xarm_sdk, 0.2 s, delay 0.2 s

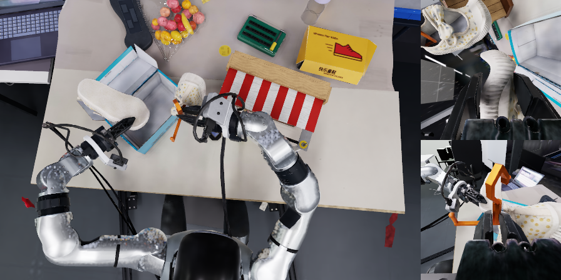R 320 110 325, 11 96 -27, 99 -11 -1, 10. L 305 258 213, 78 -56 -29, 0 46 -89, 41. Camera 154 24 919, 19 3 -98, 17 -99 1
right.set_servo_cartesian([320.1, 109.9, 324.6, -177.8, -74.4, 81.4])
right.set_gripper_position(105)
left.set_servo_cartesian([304.7, 258.3, 213.3, -107.8, 21.0, -132.0])
left.set_gripper_position(416)

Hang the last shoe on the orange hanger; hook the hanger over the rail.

right.set_servo_cartesian([320.1, 109.9, 324.5, -177.7, -74.5, 81.3])
right.set_gripper_position(0)
left.set_servo_cartesian([291.0, 253.4, 203.1, -106.6, 37.7, -141.6])
left.set_gripper_position(264)
